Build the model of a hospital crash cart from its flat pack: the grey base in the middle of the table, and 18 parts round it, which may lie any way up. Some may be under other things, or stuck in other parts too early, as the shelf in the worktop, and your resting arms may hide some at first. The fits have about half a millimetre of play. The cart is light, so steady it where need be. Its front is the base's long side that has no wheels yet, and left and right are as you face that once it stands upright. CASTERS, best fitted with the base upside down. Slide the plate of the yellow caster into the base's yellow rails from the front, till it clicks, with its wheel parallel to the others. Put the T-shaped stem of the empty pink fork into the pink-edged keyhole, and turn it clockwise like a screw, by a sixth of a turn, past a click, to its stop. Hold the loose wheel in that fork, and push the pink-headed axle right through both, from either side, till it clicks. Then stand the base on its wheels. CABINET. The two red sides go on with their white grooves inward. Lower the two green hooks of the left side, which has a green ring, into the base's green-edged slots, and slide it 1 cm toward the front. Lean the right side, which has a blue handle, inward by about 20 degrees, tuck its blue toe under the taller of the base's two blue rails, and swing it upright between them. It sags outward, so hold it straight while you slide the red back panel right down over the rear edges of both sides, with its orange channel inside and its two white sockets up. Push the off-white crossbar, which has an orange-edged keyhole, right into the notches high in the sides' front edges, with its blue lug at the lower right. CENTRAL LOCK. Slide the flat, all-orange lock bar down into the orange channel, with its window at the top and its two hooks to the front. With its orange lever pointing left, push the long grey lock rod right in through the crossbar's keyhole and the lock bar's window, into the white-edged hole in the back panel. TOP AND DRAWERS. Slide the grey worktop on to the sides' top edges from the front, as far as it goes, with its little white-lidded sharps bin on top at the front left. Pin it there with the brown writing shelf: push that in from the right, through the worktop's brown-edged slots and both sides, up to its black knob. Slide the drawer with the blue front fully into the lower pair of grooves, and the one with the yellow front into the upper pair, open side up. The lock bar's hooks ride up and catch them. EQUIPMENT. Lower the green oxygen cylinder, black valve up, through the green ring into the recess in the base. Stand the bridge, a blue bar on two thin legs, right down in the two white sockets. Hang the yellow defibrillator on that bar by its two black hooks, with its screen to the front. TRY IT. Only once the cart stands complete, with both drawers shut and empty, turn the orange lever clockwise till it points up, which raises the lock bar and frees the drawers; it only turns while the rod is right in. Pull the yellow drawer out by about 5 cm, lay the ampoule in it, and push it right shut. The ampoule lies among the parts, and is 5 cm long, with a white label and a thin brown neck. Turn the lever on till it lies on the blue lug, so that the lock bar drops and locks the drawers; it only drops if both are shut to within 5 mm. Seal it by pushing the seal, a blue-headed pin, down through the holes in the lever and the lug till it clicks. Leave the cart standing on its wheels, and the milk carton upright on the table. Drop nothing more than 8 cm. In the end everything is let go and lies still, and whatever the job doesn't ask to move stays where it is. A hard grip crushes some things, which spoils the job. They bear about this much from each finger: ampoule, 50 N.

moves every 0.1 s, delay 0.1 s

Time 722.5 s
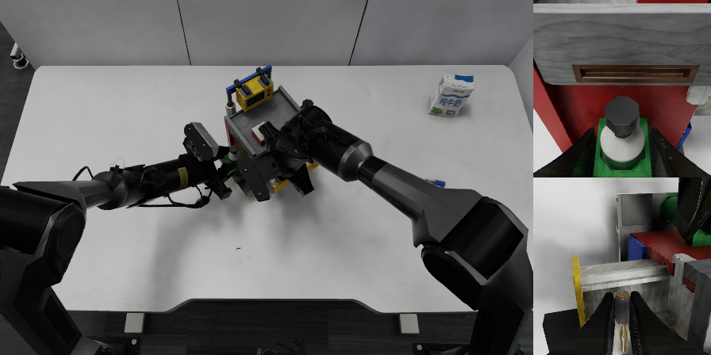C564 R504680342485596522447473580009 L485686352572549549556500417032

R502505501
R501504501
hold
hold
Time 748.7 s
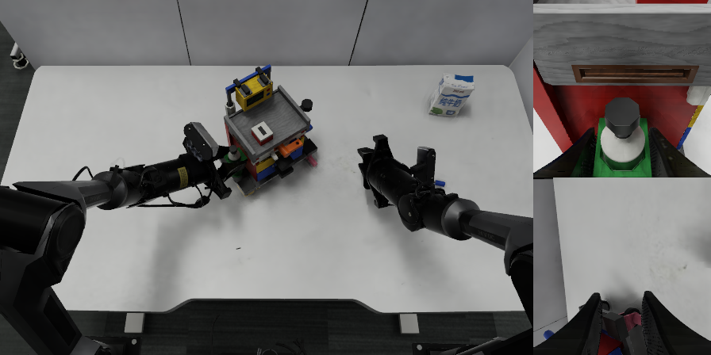C564 R550688353480565574511576436026 L484686352572549549557500417032

R532508496485509500500
R534508495483509500500
R539508494480510501500
R541508492479510502500
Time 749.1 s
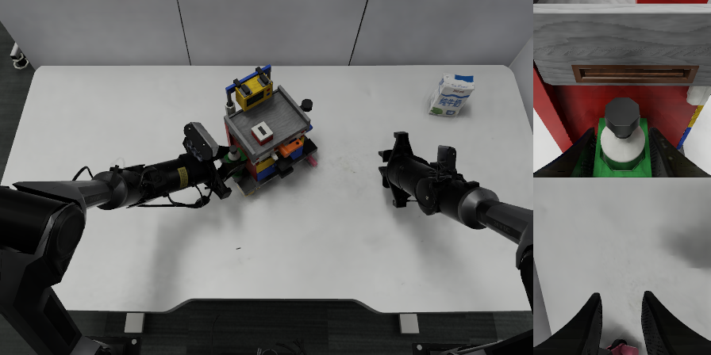C564 R561691352489576564505564424026 L484686352572549549557500417032

R539507492478509504500
R536507492478509505500
R535507491477509506500
R536507491477509507500
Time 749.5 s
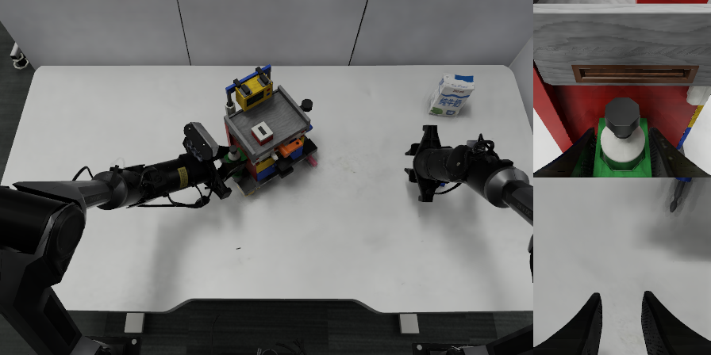C564 R575692351492588547494547412026 L484686352572549549557500417032

R536505489477509509500
R536503489477508510500
R522503490484505508500
R517501489486504508500
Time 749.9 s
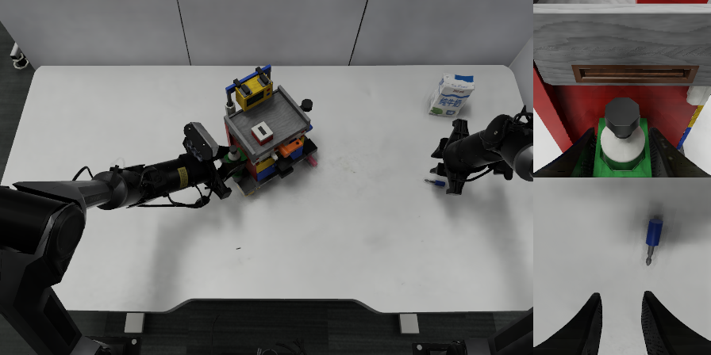C564 R588692350488596527482525405026 L484686352572549549557500417032

R515499489487504509500
R516498489487504509500
R511499489490503508500
R504505491492502506500
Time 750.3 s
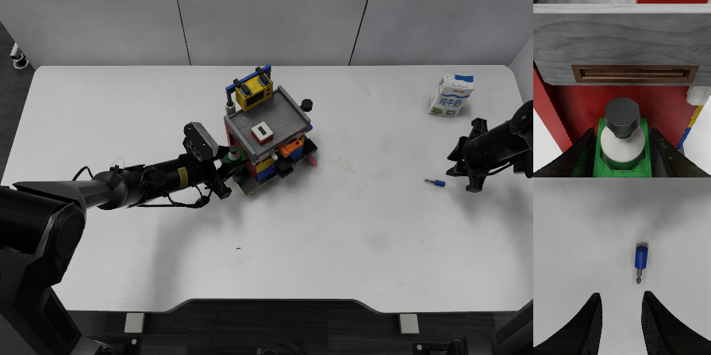C564 R595691348483597517477512404026 L484686352572549549557500417032

R500510494494502505500
R499512495494502505500
R498511495495502505500
R498510495495502505500
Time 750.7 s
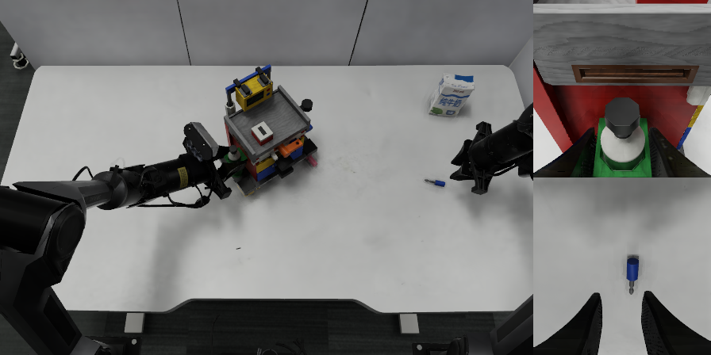C564 R597694347480597512475506403026 L484686352572549549557500417032

R498510496496502505500
R498510496496501504500
R498508496496501504500
R497504496497501503500
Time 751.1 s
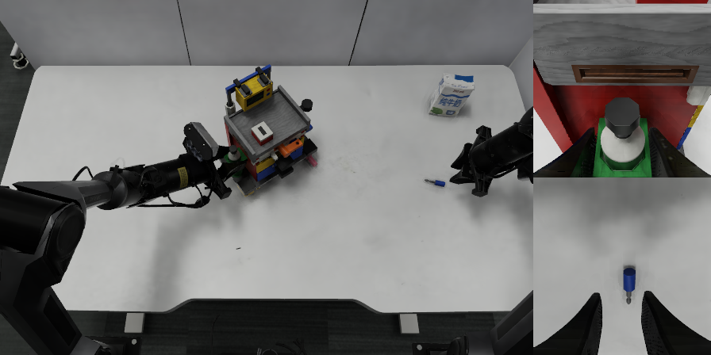C564 R598696346477597509474503404026 L484686352572549549556500417032

R496502497498501503500
R495501497498501503500
R495501497498501503500
R495501497498501502500
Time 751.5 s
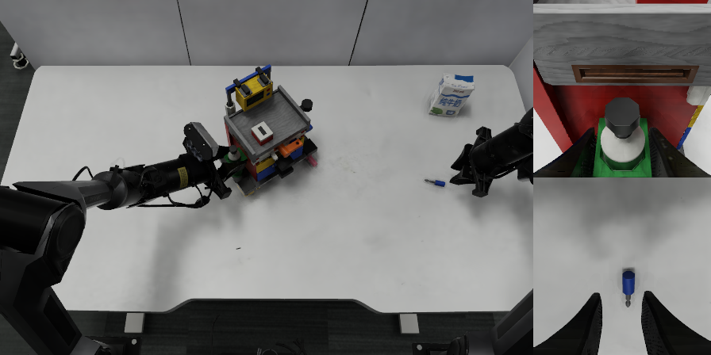C564 R598697346476597509474502404026 L484686352572549549556500417032

R496501498
R497501498
R498501499
hold
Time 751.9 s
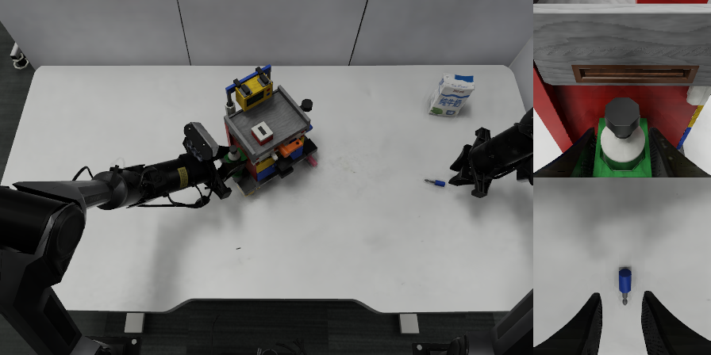C564 R597697346475597508474501404026 L484686352572549549556500417032

hold
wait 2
R497508500
R495514500
R494518501
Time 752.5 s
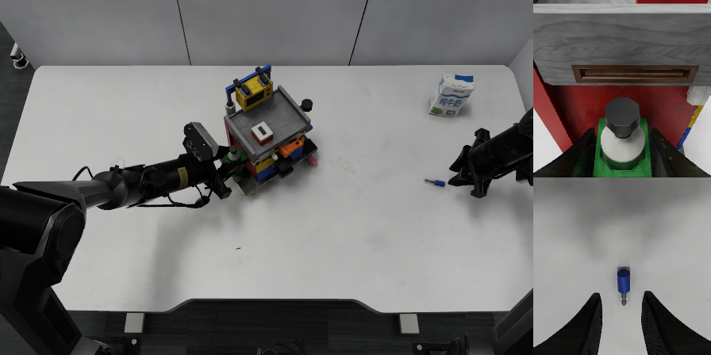C564 R597698345475597507473500404026 L484686352572549549556500417032

R496514502
R497512502
R497511502
R497511501
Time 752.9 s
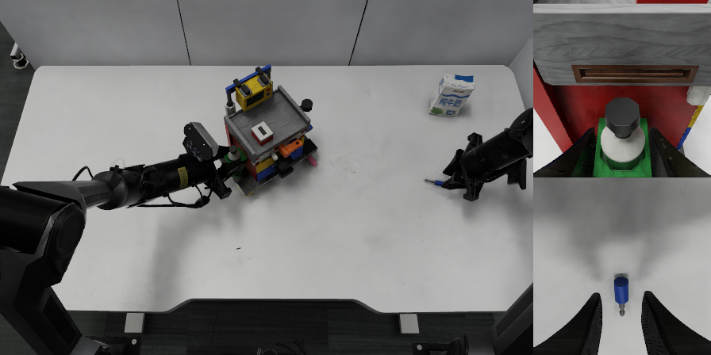C564 R595702345474596506472499404026 L484686352572549549556500417032

R497511501
R498511502
R498511502501500500500
R498509502
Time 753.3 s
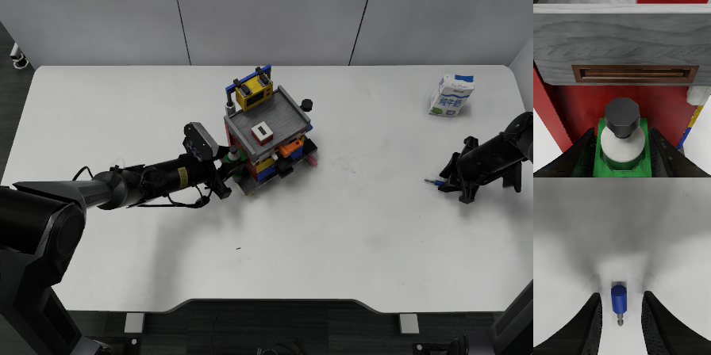C564 R594705345474596506472499404026 L484686352572549549556500417032

R499506501
R500504501
R500502500
R500502500
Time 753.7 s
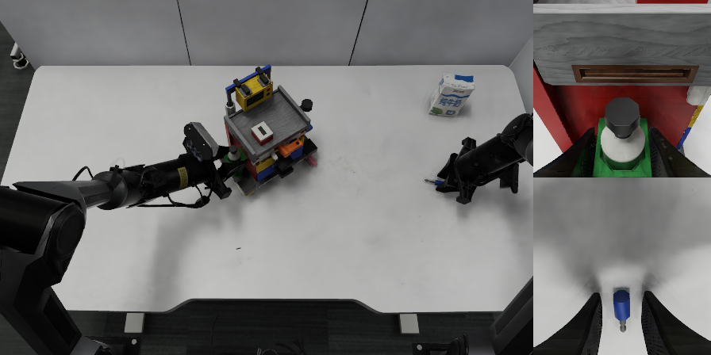C564 R594706346474596507471499404026 L484686352572549549556500417032

R500502500
hold
hold
hold
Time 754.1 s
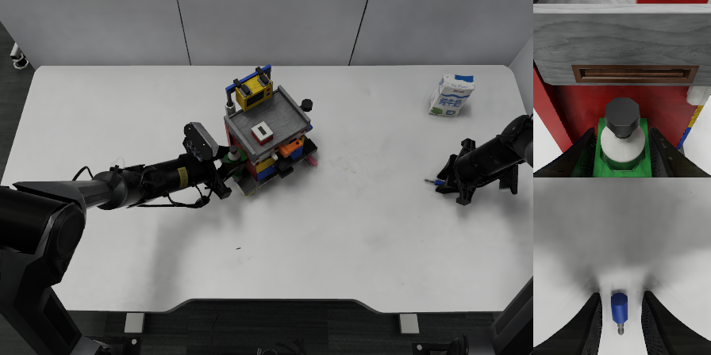C564 R594707345474596507472499404026 L484686352572549549556500417032

hold
R500500500500500500474
R500500500500500500474
R500500500500500500487
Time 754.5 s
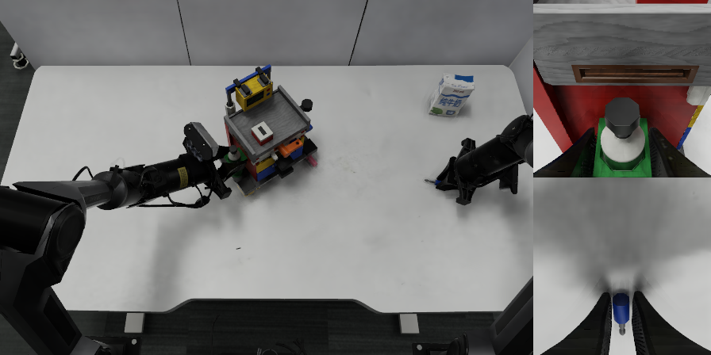C564 R594707346474596507472500404012 L484686352572549549556500417032

R500500500500500500492
R500500500500500500492
R499500500500500500492
R500494500
R500488500
R499480500
R499472501501499499492
R497469503504496497492
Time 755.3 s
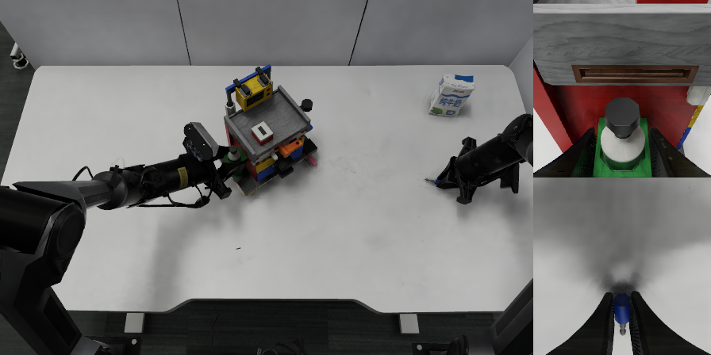C564 R594706346474596507472500404010 L484686352572549549556500417032

R496470505506493495492
R493474507509489494492
R491479507511487493492
R489482508513484491492
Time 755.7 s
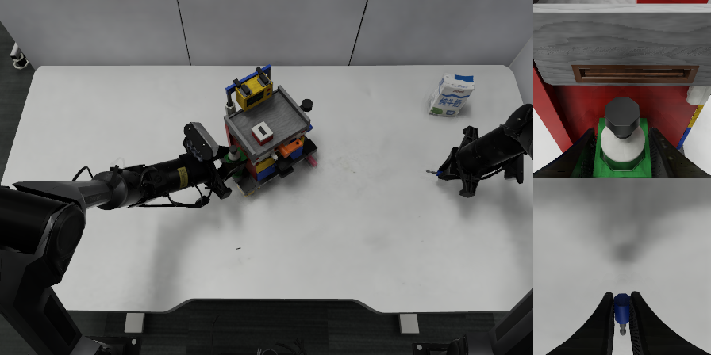C564 R591697347477597512479507402010 L484686352572549549556500417032

R489483510515483489492
R489481511516483489492
R488480511516482489492
R488479510516482489492
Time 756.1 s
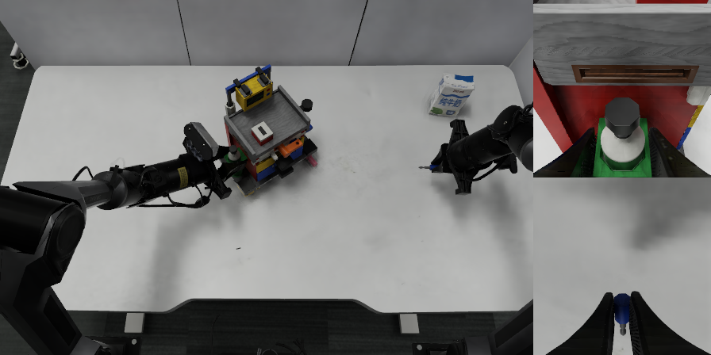C564 R586692349483596522498522402010 L484686352572549549556500417032

R487479509516482489492
R487478509516483489492
R486478509517483489492
R486477509517483488491
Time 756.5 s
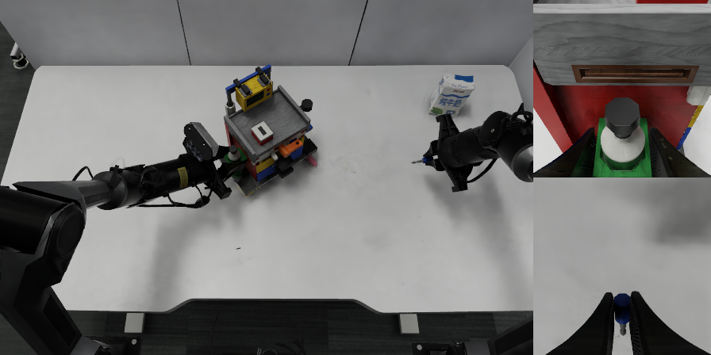C564 R581687351487593534520536409010 L484686352572549549556500417032

R485477508517482488491
R484476508517482488491
R484476508517482489491
R483477509517482489491
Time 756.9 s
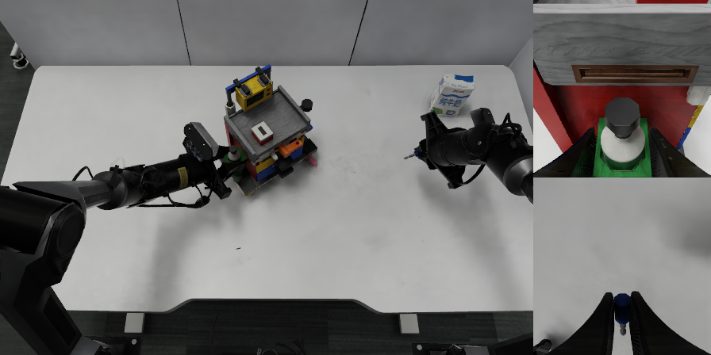C564 R576682352490589545539545420010 L484686352572549549556500417032

R482477509517482489491
R481477508517483489491
R480477508517483488491
R479477508518483488491
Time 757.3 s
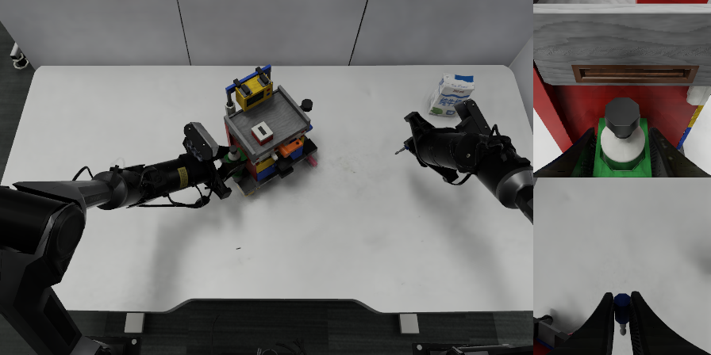C564 R569676354489581558560552439010 L484686352572549549556500417032

R478477508518482488491
R477478508518482489491
R476478508518482489491
R474478507518483490491
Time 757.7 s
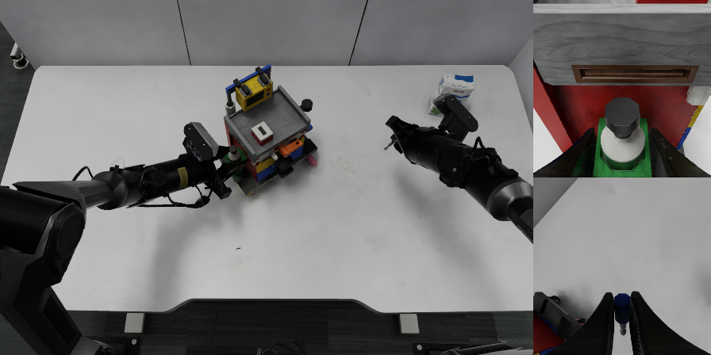C564 R561672356485572568577551462010 L484686352572549549556500417032

R474478507518484490491
R473478507518484490491
R472479506518484490491
R470480506518483490491
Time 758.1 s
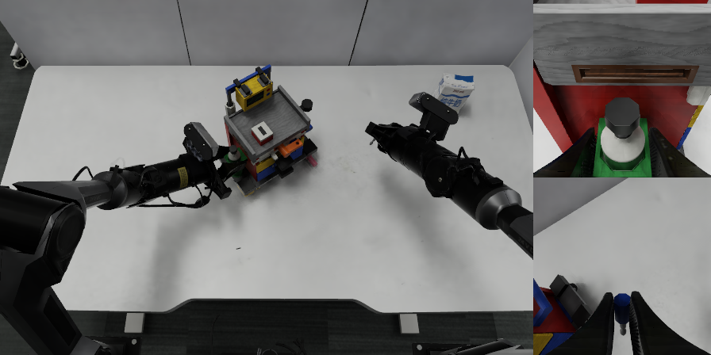C564 R552668357479563575587547485010 L484686352572549549556500417032

R468481505518483490491
R466482504518483491491
R464485503518483490491
R463487501518483490491
